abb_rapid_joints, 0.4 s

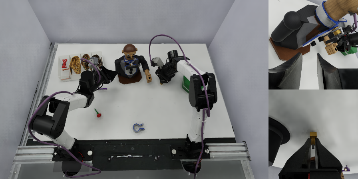R joints 9 119 89 -41 -24 -49, 432 -193 32, 22 44 -87, -89 46 1, 8. L joints -19 92 38 49 15 -40, 406 100 160, 83 -55 -10, -36 -66 65, 27. Camera -170 17 962, 50 -3 -87, -2 -100 3
T_ROB_R: MoveAbsJ [9.0,119.3,88.6,-40.6,-23.9,-49.3], vmax, fine, tool0;
T_ROB_R: g_MoveTo 7.9;
T_ROB_L: MoveAbsJ [-18.9,91.9,37.9,48.7,14.8,-39.9], vmax, fine, tool0;
T_ROB_L: g_MoveTo 26.8;

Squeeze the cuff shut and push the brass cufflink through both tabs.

T_ROB_R: MoveAbsJ [9.0,117.4,94.7,-48.6,-24.1,-49.5], vmax, fine, tool0;
T_ROB_R: g_MoveTo 0.0;
T_ROB_L: g_MoveTo 28.0;
